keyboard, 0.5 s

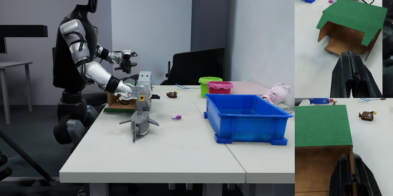R 2 211 1092, 15 22 96, 99 1 -16, 2. L -94 145 1347, 29 34 -89, -95 -1 -31, 0. Camera 272, 0 20 98, 100 0 0

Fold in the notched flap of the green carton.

R> x2 L> a1 s3
